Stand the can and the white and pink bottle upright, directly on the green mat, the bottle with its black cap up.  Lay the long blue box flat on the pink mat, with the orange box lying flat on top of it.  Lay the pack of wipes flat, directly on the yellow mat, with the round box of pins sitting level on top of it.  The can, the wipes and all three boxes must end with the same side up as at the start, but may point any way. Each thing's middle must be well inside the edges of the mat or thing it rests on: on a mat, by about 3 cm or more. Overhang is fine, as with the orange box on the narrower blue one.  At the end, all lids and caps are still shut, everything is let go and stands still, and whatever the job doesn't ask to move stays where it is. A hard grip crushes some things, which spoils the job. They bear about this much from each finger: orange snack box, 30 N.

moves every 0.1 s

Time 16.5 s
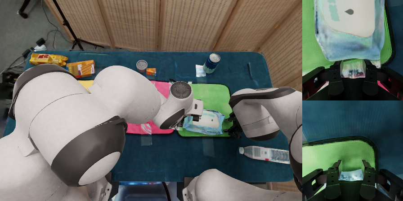C571 R592718291474596506479500402040e572559242 L537718302517599497480500402040e464572265

R489502501 L512500498
R487502502 L514500498
R487501501 L514500498
R488501501 L513501498
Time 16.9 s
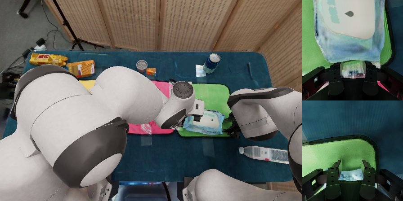C571 R591718292476597506479501402040e572559242 L538718302516599496480500402040e465572265

R488501501 L512500499
R488501501 L512500499
R488501501 L512500499
R488501501 L512500499
R488501501 L512500499
R488501501 L512500499
R488493501 L512492499
R489485501 L512484499
R488475500498498502500 L511473498
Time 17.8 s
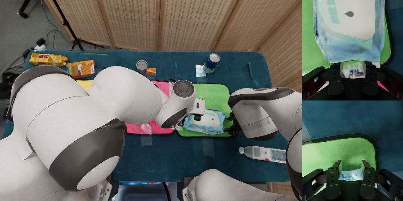C571 R591714292476597507479501402040e569558239 L538715303515599497480500402040e463571263

R488471499498498502500 L511468497
R488483498498499502500 L511479497
R489496498 L512492498
R489504499498499502500 L512501497
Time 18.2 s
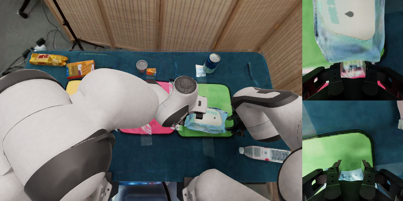C571 R591708292476597506479501402040e563555232 L537709302515599496480499402040e460567259

R490503501 L513499499
R490500501 L513497499
R490501500 L513497499
R490501500 L513497499
R490501500 L513497499
R490492500 L513489499
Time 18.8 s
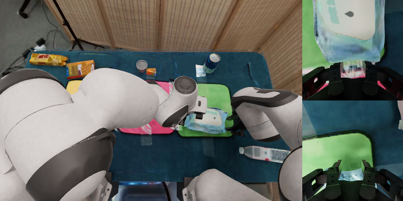C571 R591708292476597506479501402040e562555231 L538709302515599496480499402040e460567259

R489484500 L513480499
R477476506 L501472504
R466476511499499502500 L489472509
R450485520499498502500 L473481516
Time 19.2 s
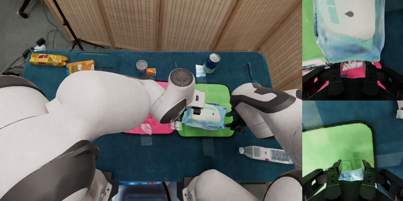C571 R585699296476597506479501402040e555554225 L531700306515599497480500402040e455563254

R443492524499497502500 L466488519500499498500
R440499526498497502500 L463495521500498498500
R442500527499498502500 L465496522501498497500
R442501527499498502500 L466497522501499497500
